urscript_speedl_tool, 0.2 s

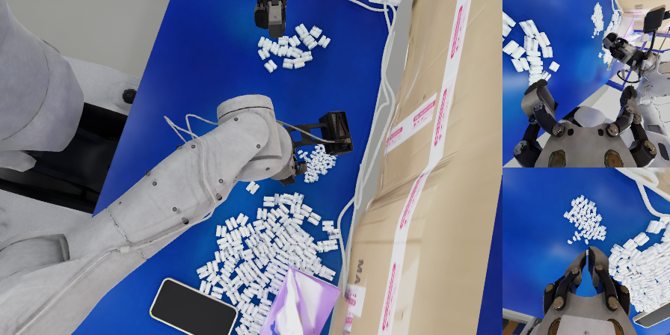R 78 755 161, 34 94 7, 19 1 -98, 3. L 40 678 384, 5 59 -81, 5 -81 -59, 120. Camera 790, 0 98 20, 100 0 0

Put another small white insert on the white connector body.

speedl(in_tool([-0.125, 0.031, -0.039, -0.27, 0.02, 0.69]), a=5) # right
rq_move(255) # right
speedl(in_tool([0.000, 0.000, 0.000, 0.00, 0.00, 0.00]), a=5) # left
rq_move(0) # left
